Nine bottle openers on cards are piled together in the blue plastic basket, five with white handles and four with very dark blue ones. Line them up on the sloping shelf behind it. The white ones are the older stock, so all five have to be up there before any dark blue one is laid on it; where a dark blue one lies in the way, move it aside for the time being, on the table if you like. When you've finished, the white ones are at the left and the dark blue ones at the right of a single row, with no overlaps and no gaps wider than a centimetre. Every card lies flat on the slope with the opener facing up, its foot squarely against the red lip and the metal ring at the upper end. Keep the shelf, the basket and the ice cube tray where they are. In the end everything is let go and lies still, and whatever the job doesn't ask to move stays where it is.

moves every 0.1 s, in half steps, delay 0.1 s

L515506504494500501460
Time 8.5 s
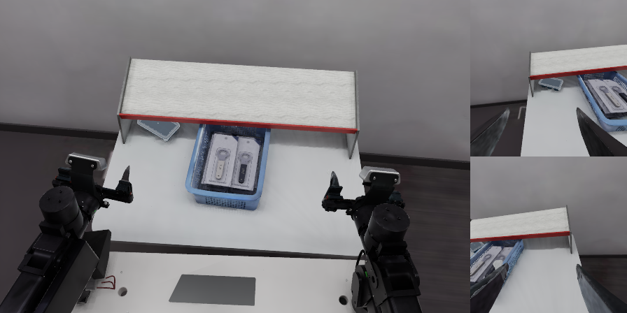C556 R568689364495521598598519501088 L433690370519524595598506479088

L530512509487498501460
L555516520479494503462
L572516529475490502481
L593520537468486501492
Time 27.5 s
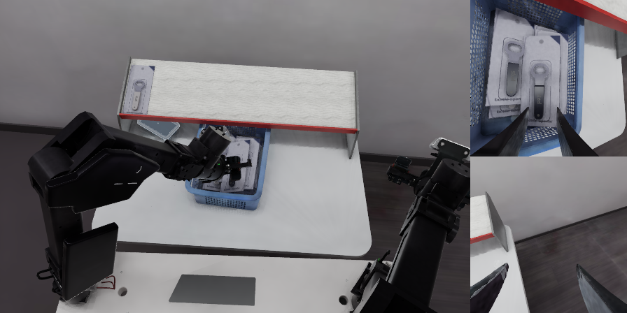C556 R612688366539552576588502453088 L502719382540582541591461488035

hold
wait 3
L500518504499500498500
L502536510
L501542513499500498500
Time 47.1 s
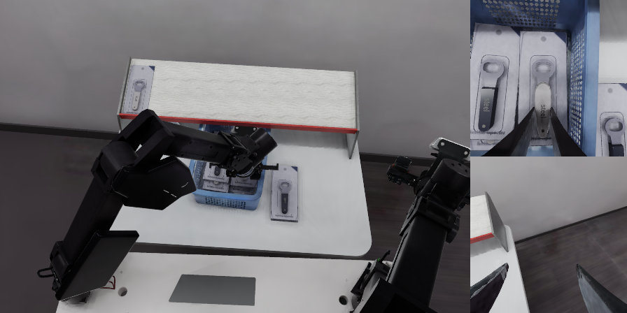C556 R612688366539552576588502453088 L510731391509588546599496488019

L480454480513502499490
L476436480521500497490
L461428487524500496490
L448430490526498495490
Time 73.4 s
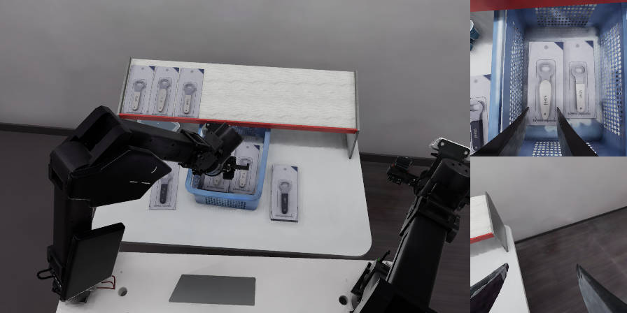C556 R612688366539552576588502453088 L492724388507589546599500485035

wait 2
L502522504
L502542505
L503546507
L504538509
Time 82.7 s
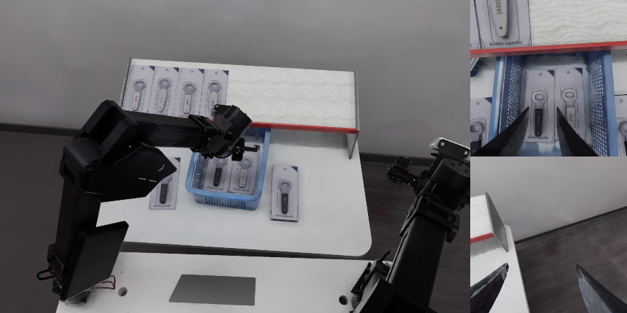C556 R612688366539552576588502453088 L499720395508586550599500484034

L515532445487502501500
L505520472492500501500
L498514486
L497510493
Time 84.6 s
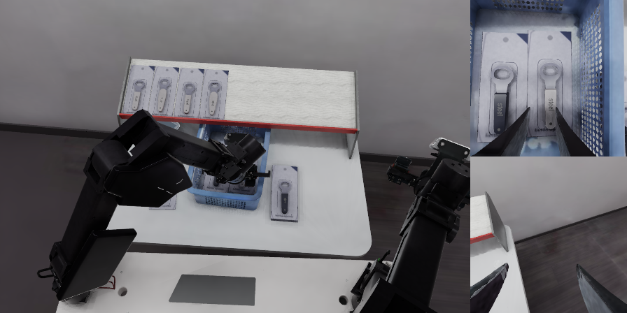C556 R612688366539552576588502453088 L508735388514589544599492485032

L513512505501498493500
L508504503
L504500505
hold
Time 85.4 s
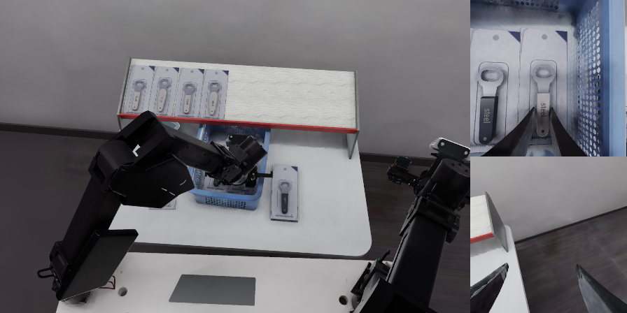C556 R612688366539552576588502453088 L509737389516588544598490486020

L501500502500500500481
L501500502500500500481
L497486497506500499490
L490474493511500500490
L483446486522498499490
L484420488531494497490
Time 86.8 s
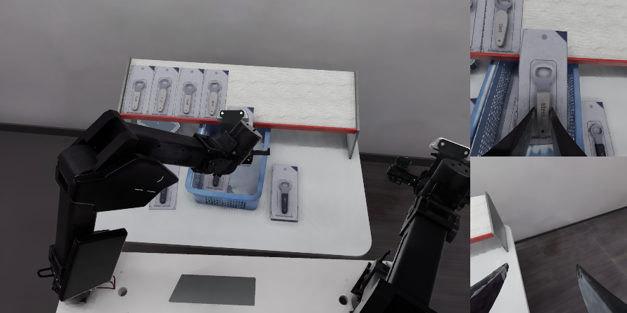C556 R612688366539552576588502453088 L506709402514571569599490490020

L503464619493504503490
L503468619493504503490
L502488598495504504490
L501502576
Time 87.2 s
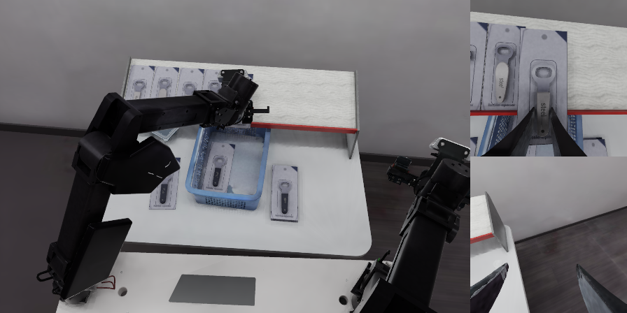C556 R612688366539552576588502453088 L505704426514574566599490491020

L506514548
L504516533503502501490
L504506518
L504496509
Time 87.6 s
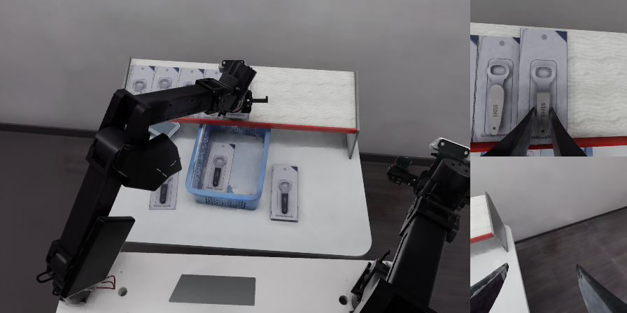C556 R612688366539552576588502453088 L505709432513575564599492490020

L505486507505502496490
L505486507
L504486505
L504486505
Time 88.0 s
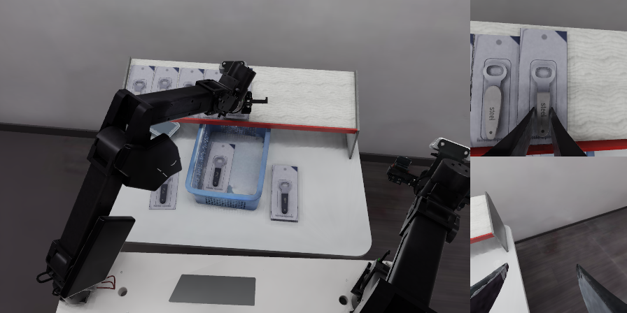C556 R612688366539552576588502453088 L506709433514575565599491489020

L503486503
L502488504
L501490502
L501494502
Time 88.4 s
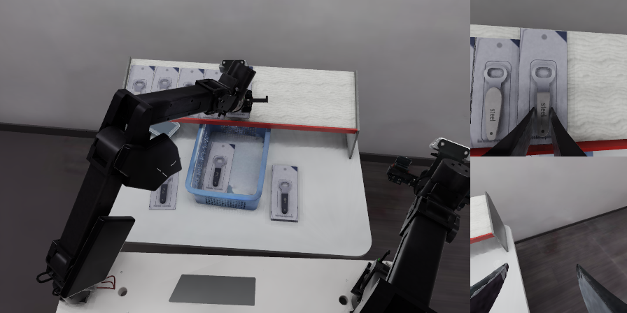C556 R612688366539552576588502453088 L506708433514574566599491489020

hold
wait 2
L502512495
L503526492
L502528490
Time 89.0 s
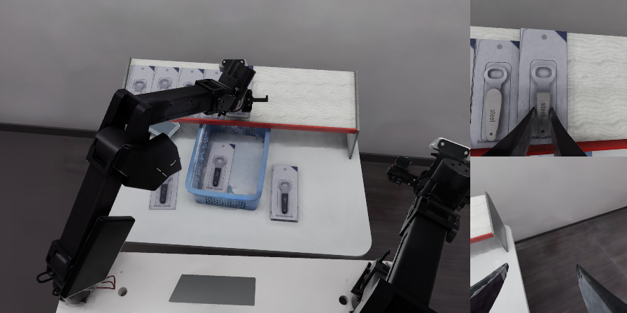C556 R612688366539552576588502453088 L506709433515574566599490489020

L501524493
L499516494
L499514492
L498510495
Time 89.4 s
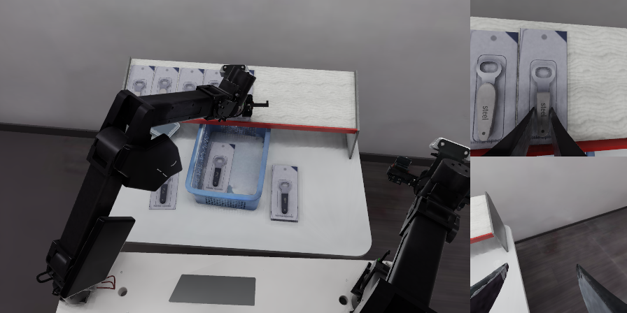C556 R612688366539552576588502453088 L507712431515574566599490488020

L498506496
L499504498
L499504498
L497504497
L497504497
L497504499
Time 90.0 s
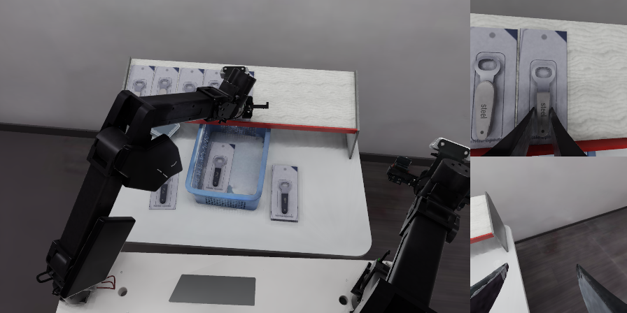C556 R612688366539552576588502453088 L506712431515573566599490488020

L499504498
L499504498
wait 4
R500500500500500500460 L499502498498500501517
R500500500500500500460 L499502498498500501517
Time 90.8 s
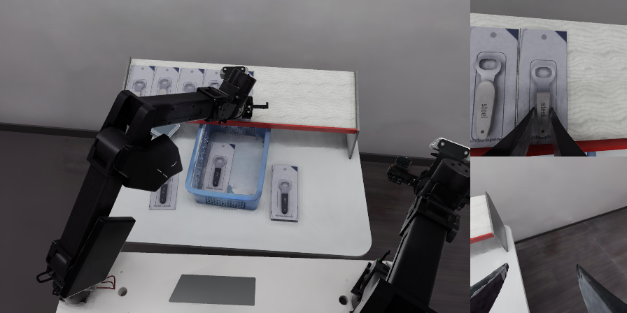C556 R612688366539552576588502453075 L506712431515574566599490489021

R500500500500500500462 L499502498498500501514
R500500500500500500481
R500500500500500500492
hold
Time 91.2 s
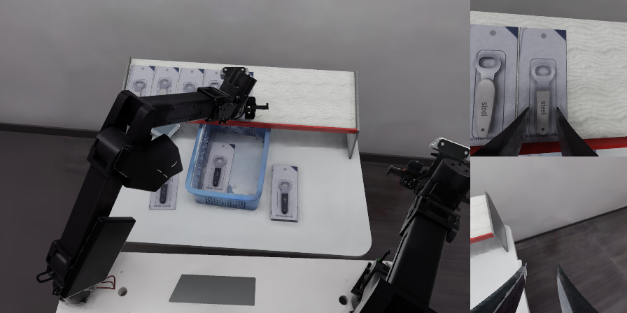C556 R612688366539552576588502453037 L506712431514574566599491489035

hold
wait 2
R484504503498498501500 L498490495
R470510507 L496478486
R435522511492496506500 L479472477
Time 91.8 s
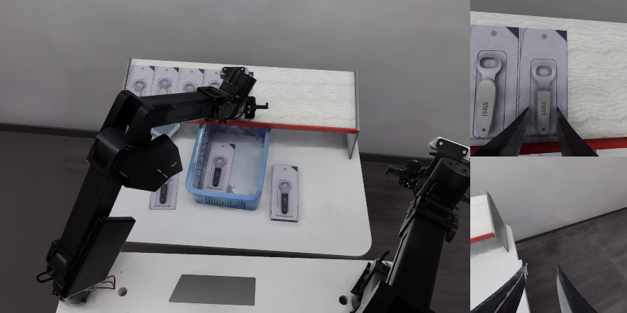C556 R609688367538552576589501455037 L506711430514575565599491489035

R411532516488496508500 L464468472504504498500
R385540518484494509500 L436468465506506499500
R377546519484496507500 L419466460507508501500
R373544519484498507500 L398464458509508500500
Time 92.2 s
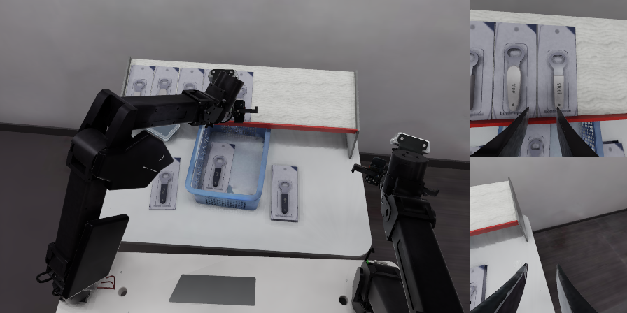C556 R587695371529561574593501463037 L494706422515574566599492487035

R374538523485498506500 L391468452509510500500
R375532525485498506500 L385472448510512502500
R373534525485498506500 L385474448510512502500
R373536524485498506500 L387474447512512501500
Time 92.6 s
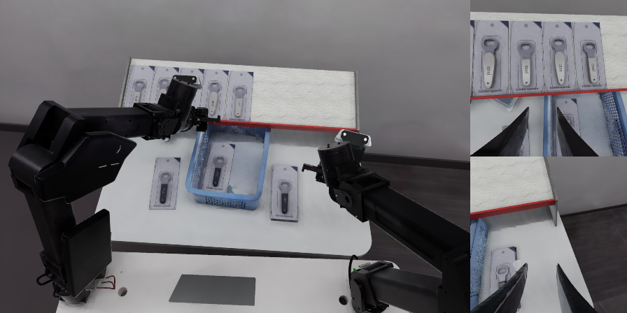C556 R560703377522570568595500469037 L471701412517572568598493482035

R373538524487496506500 L387476447510512502500
R373536524486496504500 L387476447511514504500
R372536526485496505500 L387478447511514504500
R373536524484494503500 L388480445509516505500
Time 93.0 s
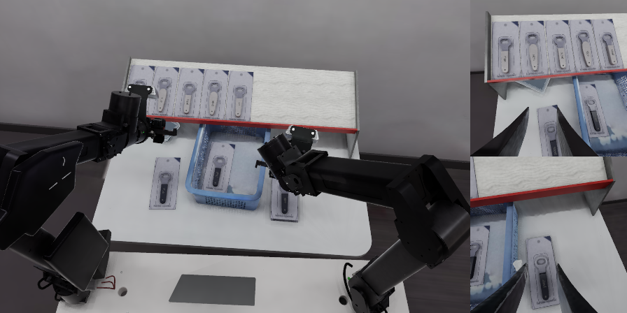C556 R534710383516577562597501474037 L447697402519567571597496478035

R374540521484492503500 L387480443506516504500
R375546518481492502500 L390484439506516504500
R377548519481492502500 L392486439506518504500
R391548516483492501500 L405488444503518503500
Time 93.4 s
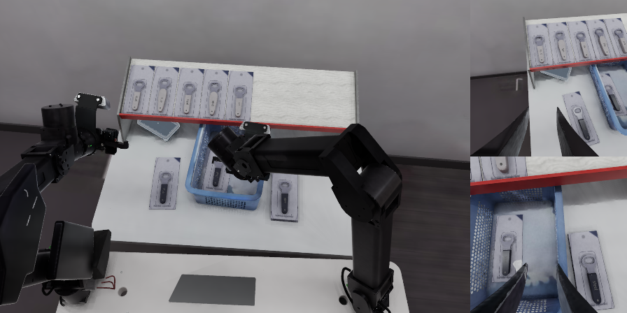C556 R508718389510583555598502480037 L423692392521564574597499474035

R401546513483492501500 L418488449503518503500
R431534507487494499500 L446490463503516501500
R457524502490496498500 L470492476504514500500
R486512498494498496500 L492496488504510498500
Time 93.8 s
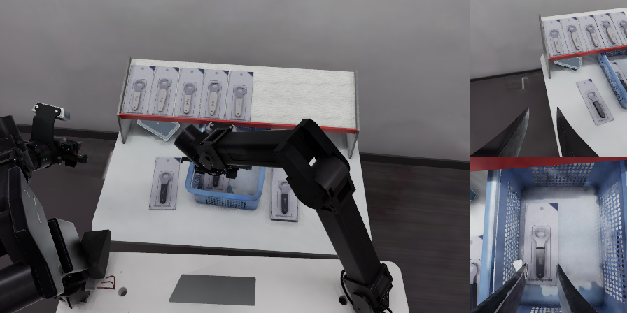C556 R492725391506587549599502484037 L409690385524563574595500469035

R500506496 L502500495502508499500
R506502493 L506498499502506499500
R505500496 L507498501
R505500496 L507500501
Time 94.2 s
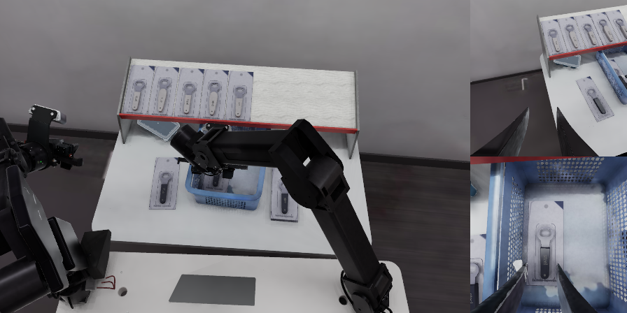C556 R491726391506588548599502485037 L408690384525563574594501467035

R505500496 L507500501
R503500497 L504498500
hold
hold
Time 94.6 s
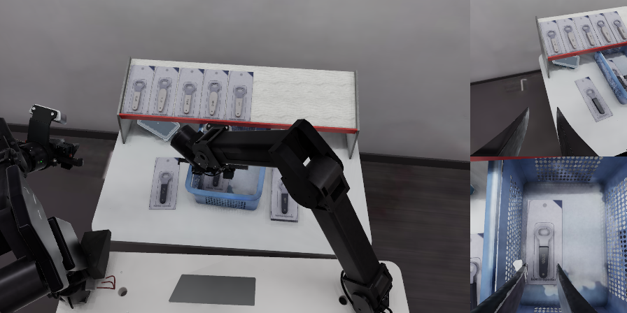C556 R492726391507588547599501485037 L409689384526562574594501466035

hold
hold
R501524502
R502546504
R504554505
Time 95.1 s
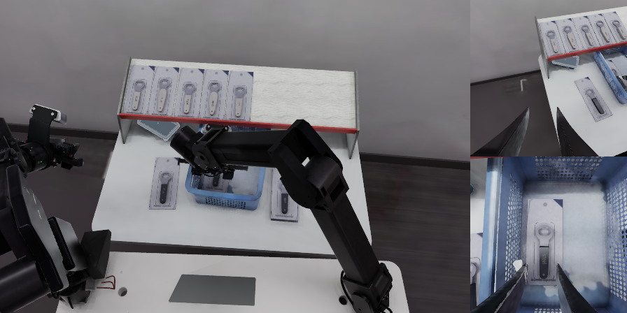C556 R492729391507588547599501485037 L409689384527562574594500466035

R502546505
R499528507503502501500
R501520506
R504510505
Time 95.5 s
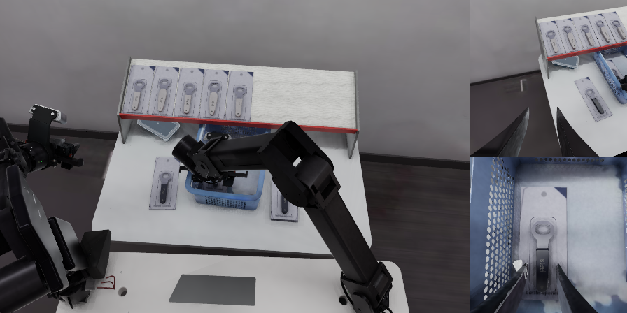C556 R492736391507588547599500484037 L409689384527562574594501466035

R503504503
R503502503
R505502502
R505502502
R505502502
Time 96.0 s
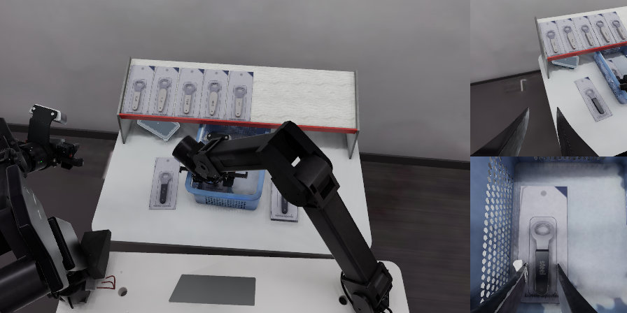C556 R492736391507588547599501484037 L409689384527562574594500466035

R503502503
hold
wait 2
R500502500500500500464
R500500500500500500464
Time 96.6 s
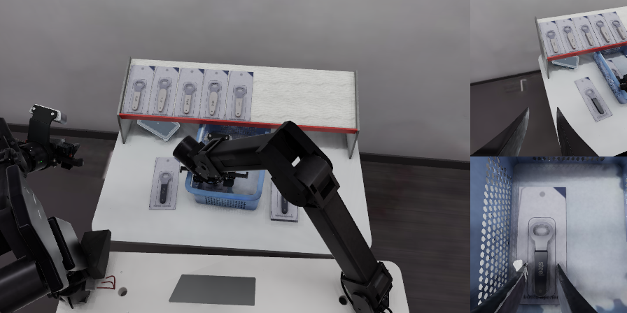C556 R492736391507588548599501484023 L409689384527562574594500466035

R500500500500500500478
R500500500498500501482
R500500500498500501482
R499500498498500501482
R505486496504498498490
R509472491508498499490
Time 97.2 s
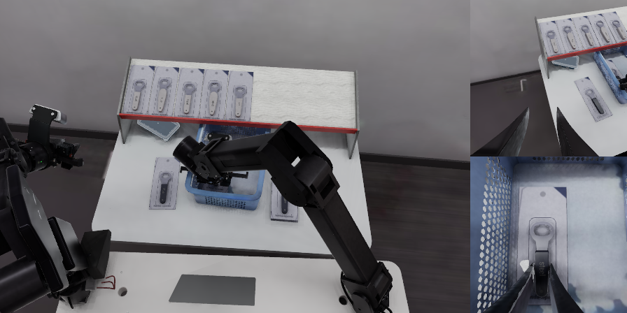C556 R492736391507588548599501484019 L409689384527562574594500466035

R525444487521496497490
R527418486532494499490
R525410491537492499490
R527414497537494499490
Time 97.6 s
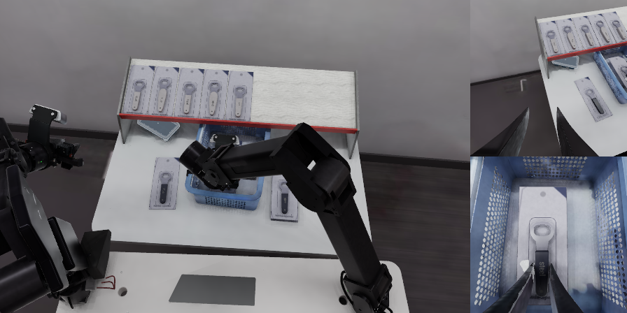C556 R498725387508580559599500487019 L409689384527562574594500466035

R530430513528496499490
R528440529522496499490
R536446561513498501490
R549446586509500500490
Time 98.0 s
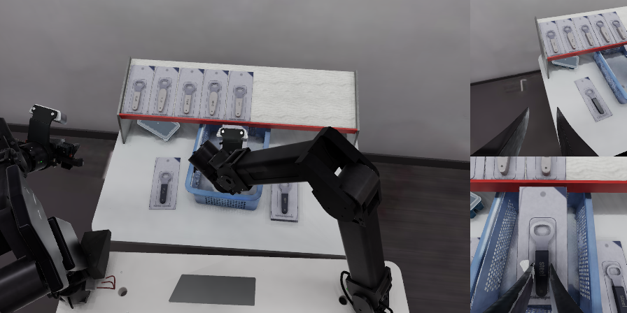C556 R504716391507572569600500490019 L409689384527562574594500466035

R552446606503498503490
R548446612499496503490
R546454613
R549466610496496500490
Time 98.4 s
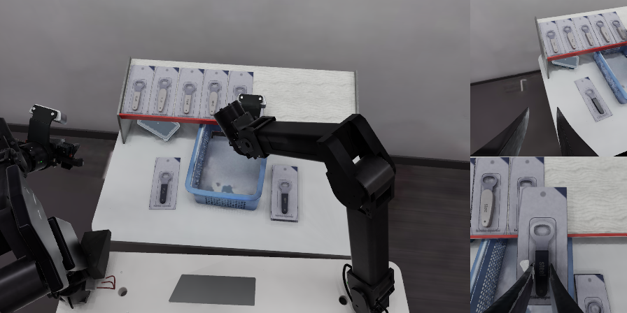C556 R515706413507572569599502488020 L409689384527562574594500466035

R546484598496496500490
R541488591
R527498567
R514504546
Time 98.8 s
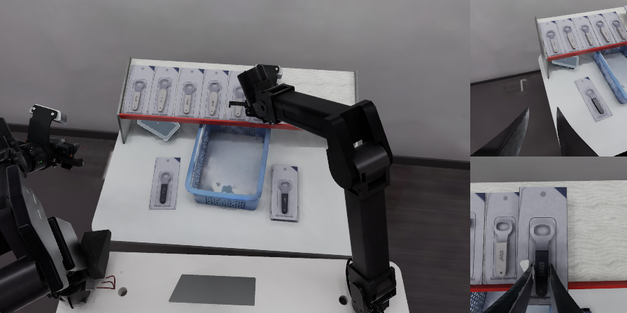C556 R525705430508573567599501488020 L409689384527562574594500466035

R499500522
R495494509
R493490505
R493488505
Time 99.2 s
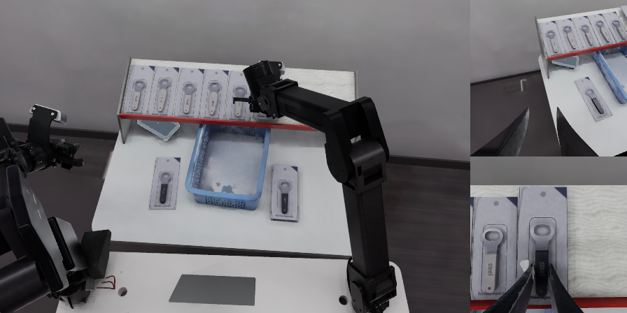C556 R526707432507574567599500489020 L409689384527562574594500466035

R493488505
R493490505
R495490504
R495492504
R497492503
R497494503
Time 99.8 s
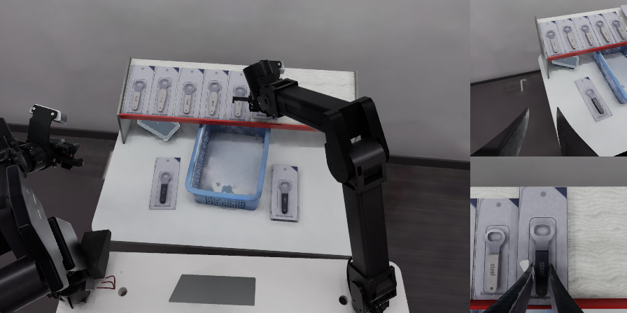C556 R525706432506574567599501490020 L409689384527562574594500466035

R498496501
hold
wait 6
R499512498
R497524497502498499490
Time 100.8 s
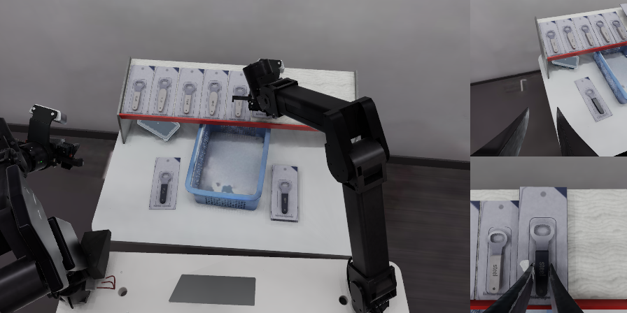C556 R525706433506573568599502490020 L409689384527562574594500466035

R497530497
R498530496
R499524498
R501524497
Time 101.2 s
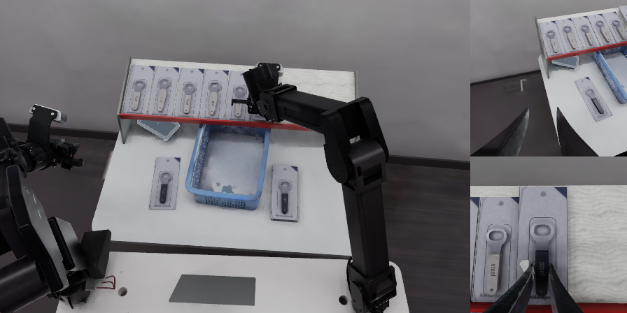C556 R524709432505572569600502491020 L409689384527562574594500466035

R500520496
R500518491
R501516493
R502512495
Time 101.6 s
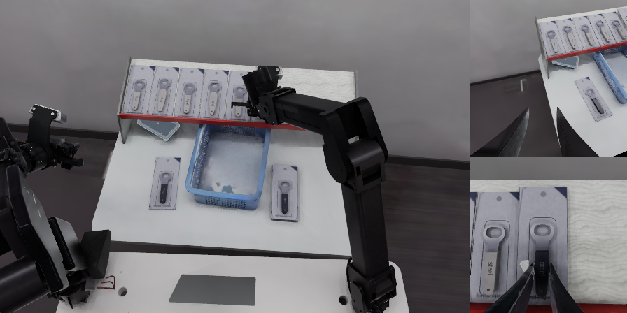C556 R524710432505572569600502491020 L409689384527562574594500466035

R504508498
R504508498
R504508498
R504508498
R504508498
R504508498
R502506499
R502504499
hold
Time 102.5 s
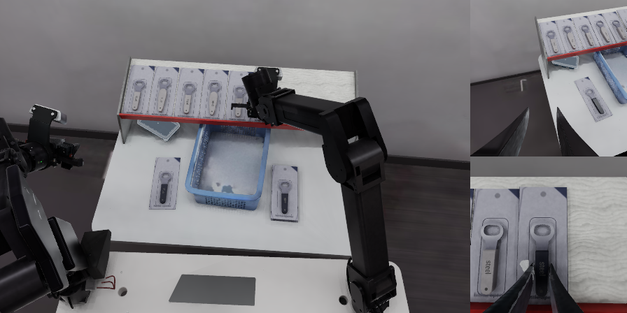C556 R524711431505572569600501491020 L409689384527562574594500466035

hold
hold
R500502500499500498518
R499502498499500498518
R499502498499500498515
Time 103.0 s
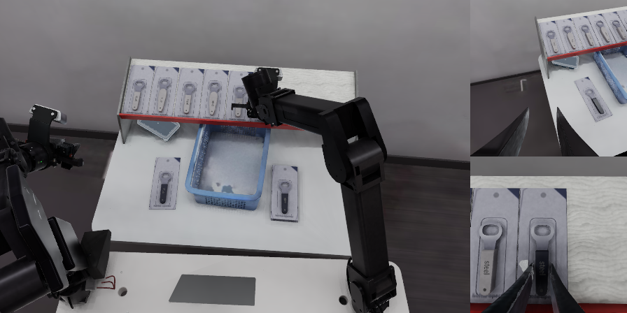C556 R525711431506573568600501491034 L409689384527562574594500466035

hold
hold
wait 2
R500486491
R500474480
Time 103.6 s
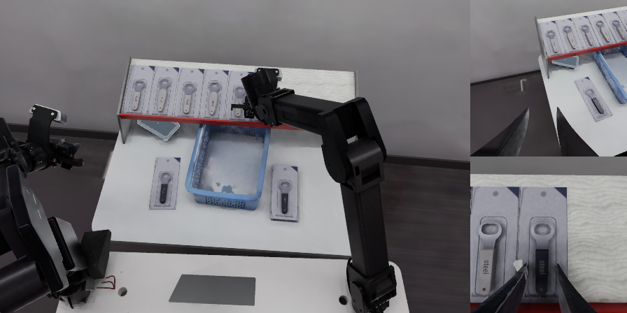C556 R524711431506573568600500491036 L409689384527562574594500466035

R503472453496500502500
R506474434495500504500
R516500403490500502500
R523518380486500504500
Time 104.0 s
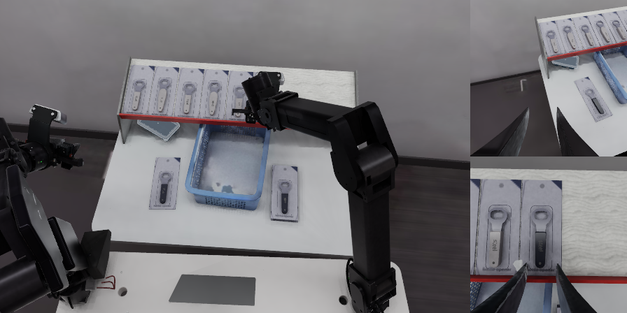C556 R526708419506575565600500491036 L409689384527562574594500466035

R527534368484500503500
R526540370485500505500
R525546373485500505500
R523546374485502506500
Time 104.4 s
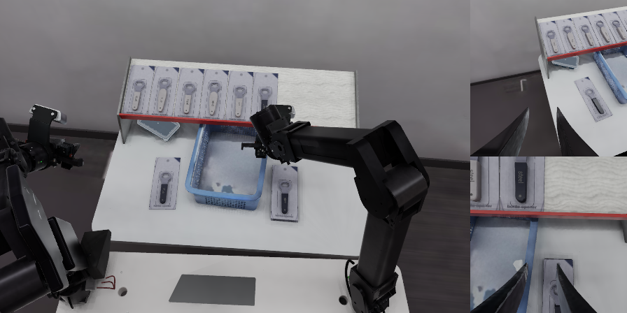C556 R532716393506582556600498492036 L409689384527562574594500466035

R520544382485502506500
R519544391487502506500
R513534420489502505500
R508524444493502503500
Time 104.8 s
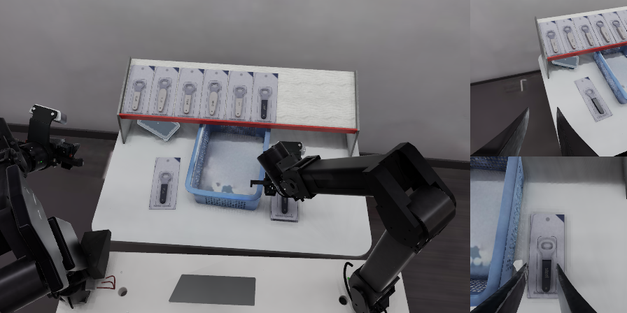C556 R536724372505587549600499491036 L409689384527562574594500466035

R503510472
R501504487
hold
hold
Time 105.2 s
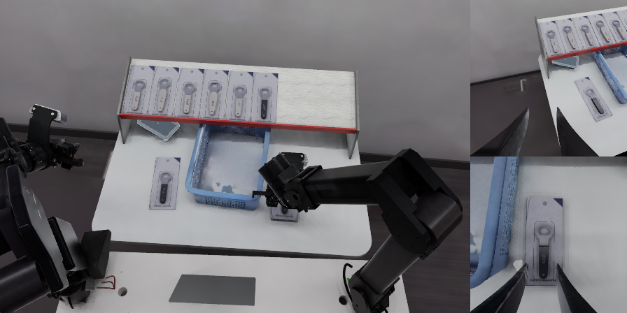C556 R536725369505588548600500491036 L409689384527562574594500466035

hold
hold
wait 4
R501522502
R501540506
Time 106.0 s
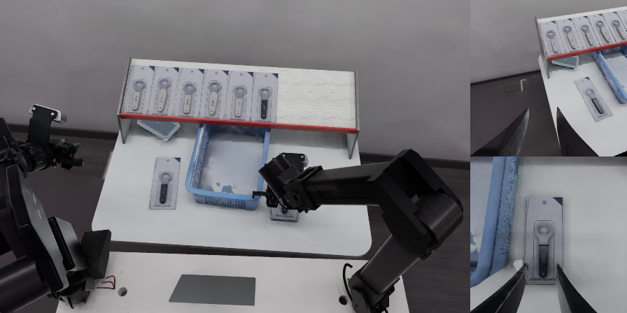C556 R536726369505588548600500490036 L409689384527562574594500466035

R501544506499500503500
R500536509
R500524509
R499518507
